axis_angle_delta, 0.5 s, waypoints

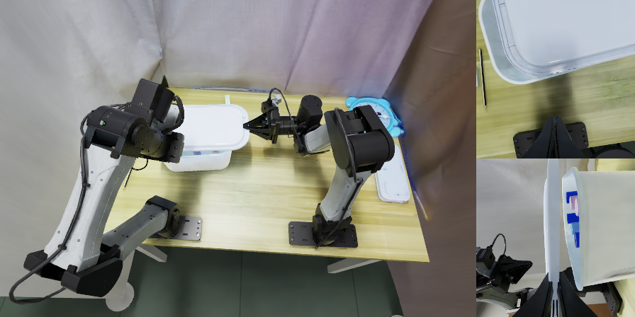R 275 6 164, -7 100 -1, -9 -2 -100, 6. L 136 197 252, 38 -6 -92, -16 -99 0, 2. Camera -187 26 833, 47 1 -88, 4 -100 2

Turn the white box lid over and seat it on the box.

right position: 0.0 0.8 11.0; rotation: -0.06 -0.93 -0.38 35.0; gripper: 0.0
left rotation: -0.35 0.15 0.93 0.1; gripper: 0.1
